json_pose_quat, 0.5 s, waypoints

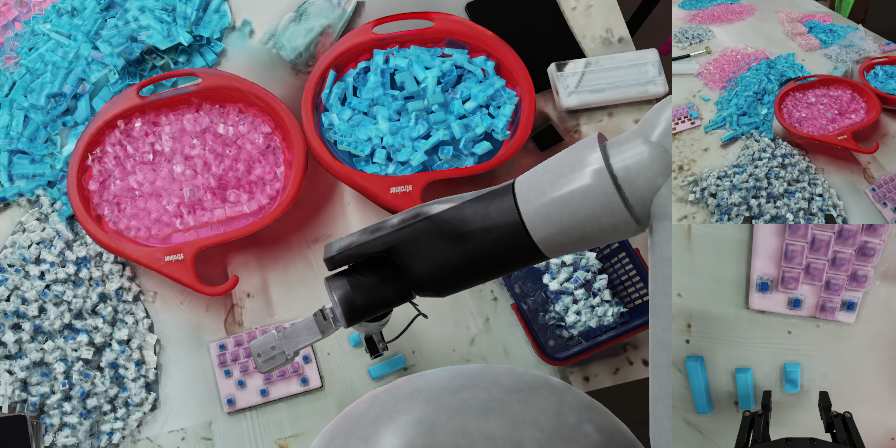R 275 -23 46, -1 0 -100, 98 19 -1, 45. L 248 435 269, 74 -30 -60, -36 -93 2, 69. Camera 130 48 1072, 28 -6 -96, -22 -98 0
{"right": {"position": [0.275, -0.023, 0.046], "rotation": [0.006, -0.638, -0.770, 0.004], "gripper": 0.045}, "left": {"position": [0.248, 0.435, 0.269], "rotation": [0.091, 0.879, -0.160, 0.440], "gripper": 0.069}}

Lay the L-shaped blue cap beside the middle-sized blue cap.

{"right": {"position": [0.443, -0.069, 0.161], "rotation": [-0.025, -0.663, -0.747, -0.028], "gripper": 0.046}}
